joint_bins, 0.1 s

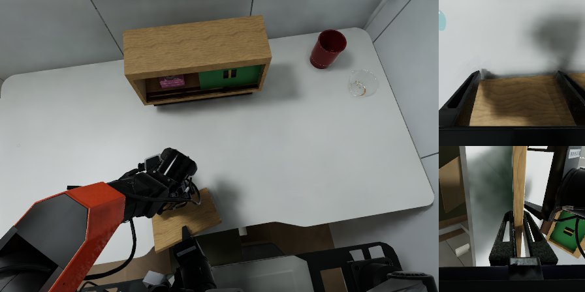R joints 85 133 -74 7 -48 -34, 160 104 79, 71 22 -67, 64 20 74, 9. L joints -38 119 -54 18 5 -51, 245 141 21, 7 0 -100, 24 -97 1, 93. Camera 178 25 685, 28 -3 -96, -12 -99 0

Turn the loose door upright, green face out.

119 113 140 130 140 125 0 129 117 135 121 132 137 246
